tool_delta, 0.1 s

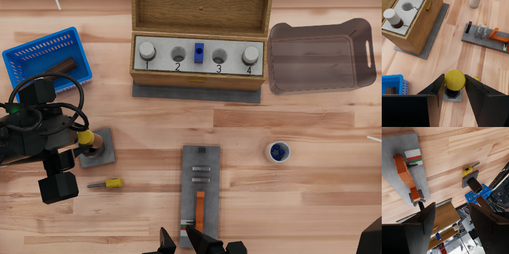R -26 732 -106, -38 71 60, -89 -45 -3, 44. L -182 696 55, 56 81 15, 26 -1 -97, 26. Camera 858, 0 99 11, 100 0 0

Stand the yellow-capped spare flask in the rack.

R500500500500500500501 L528496504499501501474
